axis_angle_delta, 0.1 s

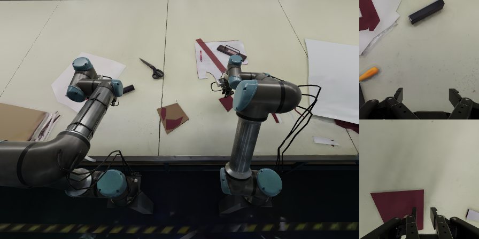R 644 -273 38, 1 0 -100, 93 36 1, 30. L 439 470 206, 0 0 -100, 1 -100 0, 88. Camera -196 38 1083, 52 1 -85, 0 -100 -1

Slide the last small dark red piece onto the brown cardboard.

right position: 0.1 -0.3 -0.4; rotation: 0.17 -0.60 -0.78 0.2; gripper: 3.0
left position: 0.0 0.0 0.0; rotation: 0.86 0.14 0.50 0.1; gripper: 8.7
